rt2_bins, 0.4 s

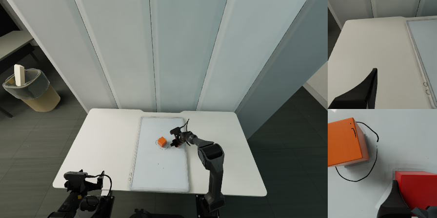R 397 -159 45, 28 17 -95, 49 -87 -1, 50. L 113 304 288, 84 1 -55, -4 -100 -8, 100. Camera -74 -52 1000, 65 0 -76, -1 -100 0

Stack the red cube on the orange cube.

0 129 149 171 128 129 145 141 128 128 128 128 128 128 0
